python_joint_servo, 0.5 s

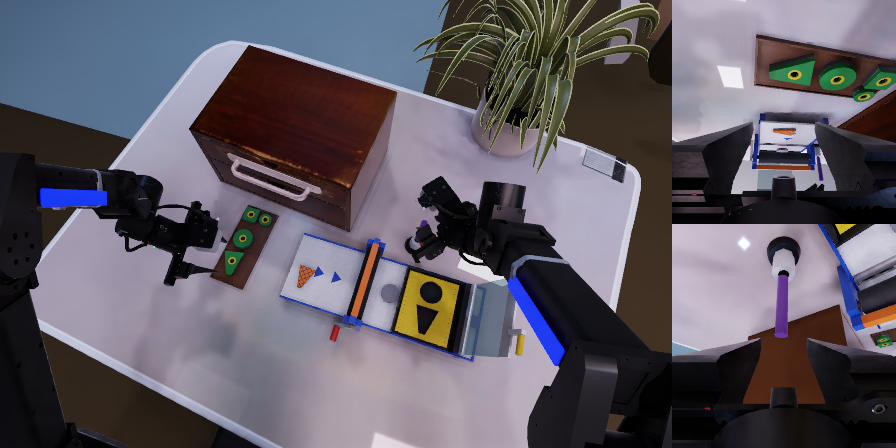R joints 10 135 99 -17 -21 -35, 539 -98 141, 38 47 -79, -77 63 0, 44. L joints 19 132 74 -36 42 104, 361 297 92, 9 -60 -80, 99 16 0, 64. Camera 225 -25 803, 36 14 -92, 32 -95 -2
right.servo_j([0.175, 2.350, 1.727, -0.302, -0.370, -0.610])
right.gripper.move(0.044)
left.servo_j([0.332, 2.311, 1.298, -0.621, 0.735, 1.820])
left.gripper.move(0.064)

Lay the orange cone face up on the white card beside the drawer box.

right.servo_j([0.268, 2.243, 1.681, -0.466, -0.363, -0.741])
right.gripper.move(0.058)
left.servo_j([0.328, 2.123, 1.262, -0.777, 0.639, 1.864])
left.gripper.move(0.065)
